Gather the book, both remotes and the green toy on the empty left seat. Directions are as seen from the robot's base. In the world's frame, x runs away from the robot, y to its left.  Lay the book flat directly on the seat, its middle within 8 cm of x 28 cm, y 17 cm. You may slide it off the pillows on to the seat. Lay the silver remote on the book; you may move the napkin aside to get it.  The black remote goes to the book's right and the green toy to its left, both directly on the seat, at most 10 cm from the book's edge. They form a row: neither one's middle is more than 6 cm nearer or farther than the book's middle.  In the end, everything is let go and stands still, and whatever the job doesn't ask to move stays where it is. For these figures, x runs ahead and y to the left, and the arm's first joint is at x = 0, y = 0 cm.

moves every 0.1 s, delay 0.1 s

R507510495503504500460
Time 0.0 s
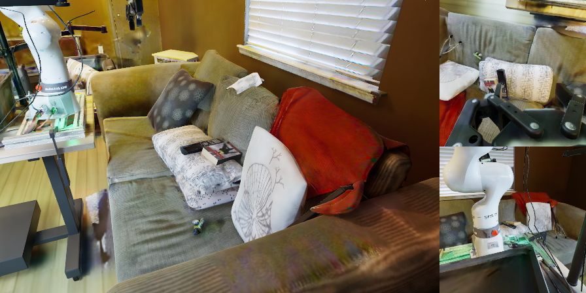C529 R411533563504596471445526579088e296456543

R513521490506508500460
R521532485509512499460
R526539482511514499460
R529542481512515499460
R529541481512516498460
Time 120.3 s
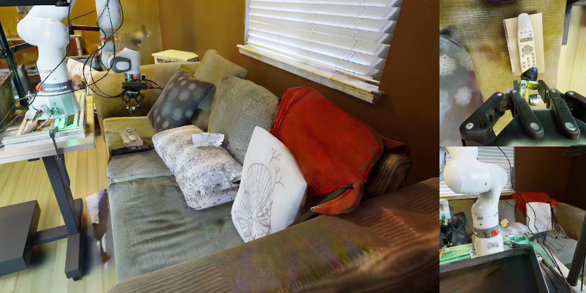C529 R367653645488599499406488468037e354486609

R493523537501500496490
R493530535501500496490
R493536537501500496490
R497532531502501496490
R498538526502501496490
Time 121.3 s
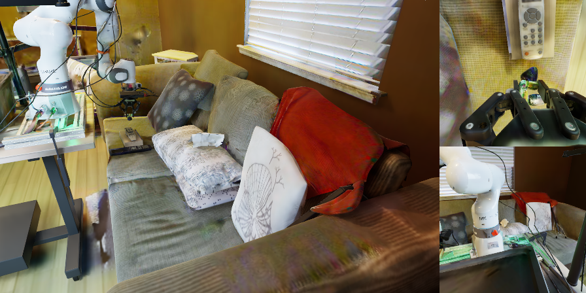C529 R356673659490599498408490463037e348506622

R500545518502501497490
R501538517502501497490
R502535516502502497490
R504530515503502497490
R506527513503502497490
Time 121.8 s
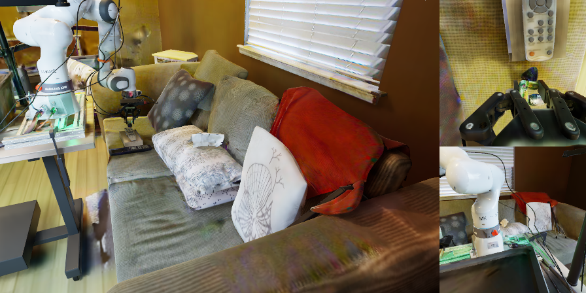C529 R354684660490599498408490462037e348516626

R506524512503502497490
R506521511502502497490
R506518512502502497490
R506517512502502497490
R506516511502502497490
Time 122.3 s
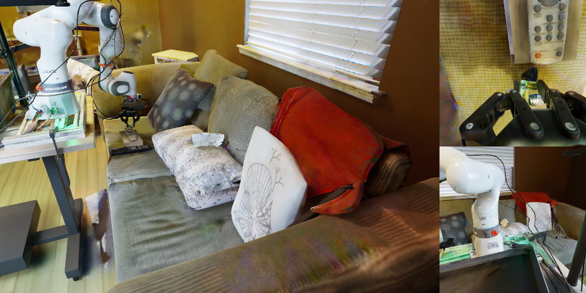C529 R354690661490599498408490463037e348522627

R505515510502501497490
R505514510502501497490
R505513510502501497490
R506510510502502497490
R506508509502502497490
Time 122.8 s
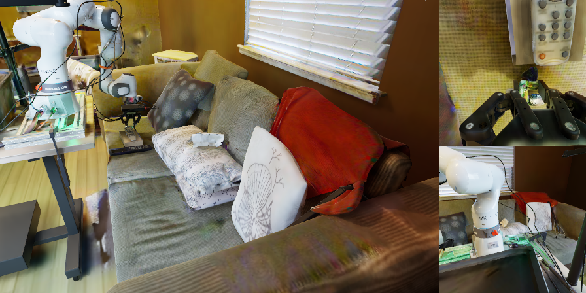C529 R354693661490599498408490462037e348525627

R506507509502502497490
R506507509502502497490
R506506509502502497490
R505506507502501498490
R503505504
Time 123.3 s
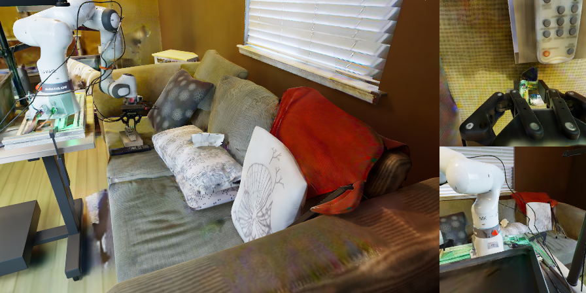C529 R355694663491600500407491464037e348526627

R503503502
R502502501
R502502500
R501502500
R501502499
R501501499500500499517
R501501499500500499517
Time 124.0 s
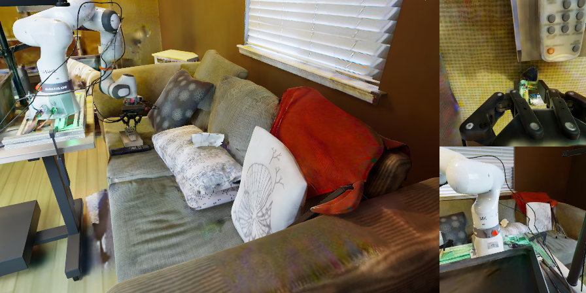C529 R355694664492600501407493464037e348527627

R501500499500500499517
R500499499499500500509
R501485499
R501471499
R504451497499500501534
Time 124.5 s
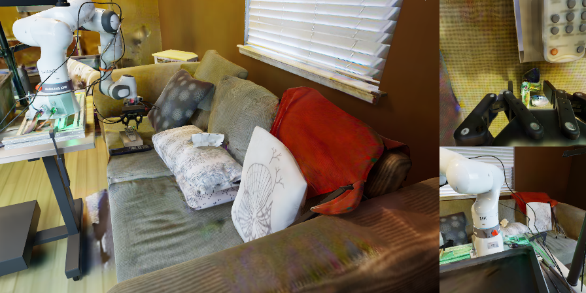C529 R356695664493600501407494464054e347527627

R506432494499500501534
R509420487498500502531
R510413481497500503522
R505432478496500504514
R505432475496500504506
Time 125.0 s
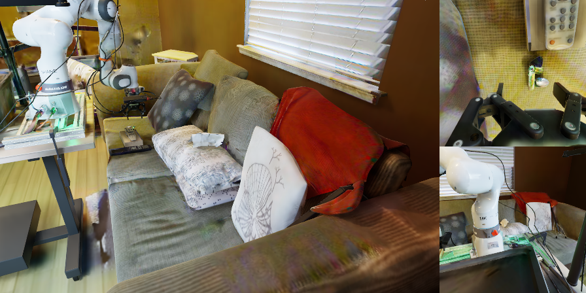C529 R362675667496600503407497464088e347511624

R506432473497499504500
R506434474497499504500
R505436474497499504500
R500451477497498504500
R496466479497497504500
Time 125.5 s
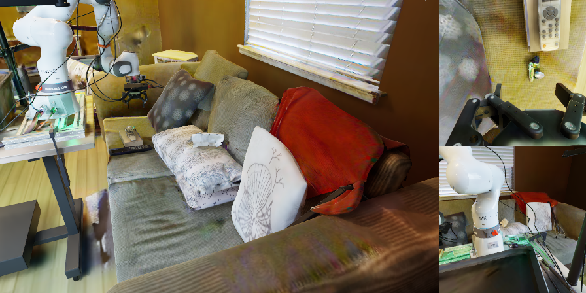C529 R367659665496600503406498466088e346496619

R493479480497497504500
R492487482497497504500
R493489483497497504500
R494489485497497504500
R496489489498498504500
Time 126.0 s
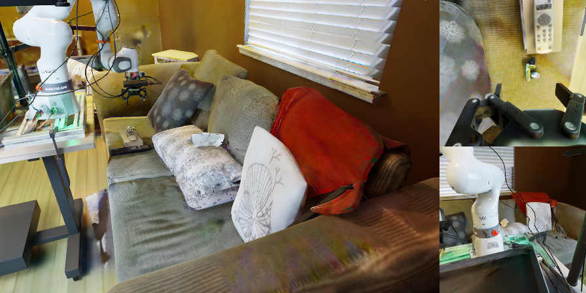C529 R366655662495600502406496465088e346491616

R497490493
R498493497
R497497499
R497501501
R497503502
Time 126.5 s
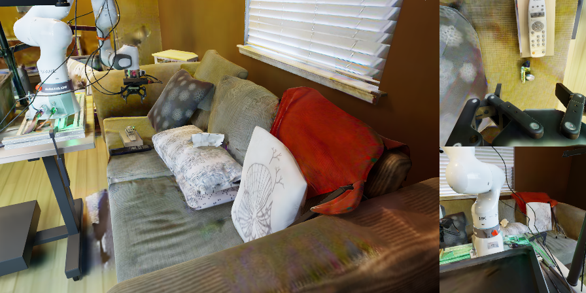C529 R365651659492600500407493463088e346487613

R499503502
R501503502
R502503502
R502503502
R502503502
R502503502
R501503502
R501503502
R501503502
R501502502
R501501502
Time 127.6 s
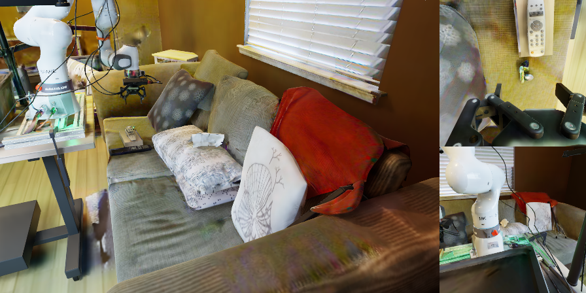C529 R365652659492600500407492463088e347488613

hold
hold
hold
hold
hold
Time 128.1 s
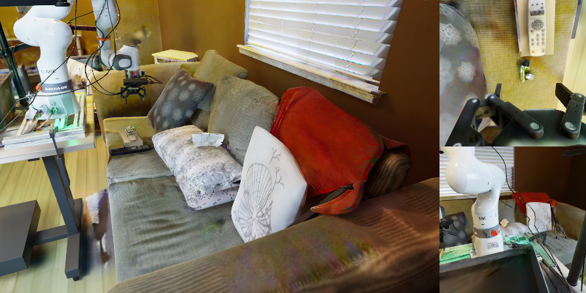C529 R365652660492600500407492463088e347488613

hold
hold
hold
hold
hold
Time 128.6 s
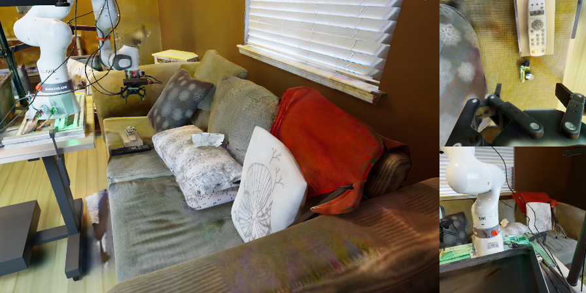C529 R365652660492600500407492464088e347488613

hold
hold
hold
hold
hold
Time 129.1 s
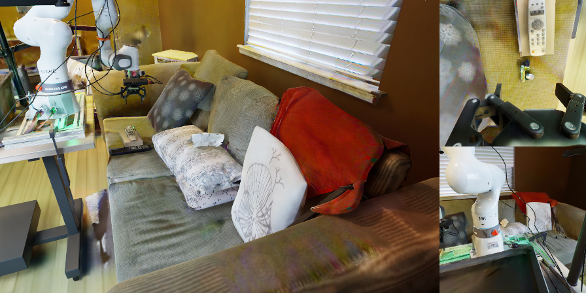C529 R365652660492600500407492464088e347488613

done
